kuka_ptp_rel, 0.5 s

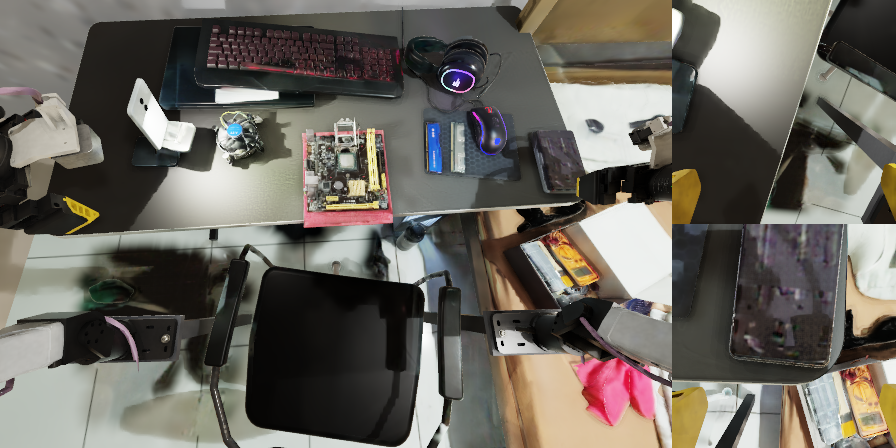R joints -32 77 48 -37 -14 -37, 273 -523 91, 47 0 -89, 12 -99 6, 92. L joints 1 77 74 -83 13 68, 227 367 187, 8 -23 -97, -93 -38 1, 94. Camera 56 5 547, 29 -2 -96, -1 -100 1

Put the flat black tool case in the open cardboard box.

R: PTP_REL {A1 7.56, A2 -0.18, A3 -0.73, A4 3.05, A5 5.54, A6 7.42}
R: GRIP(93.0)
L: GRIP(94.4)
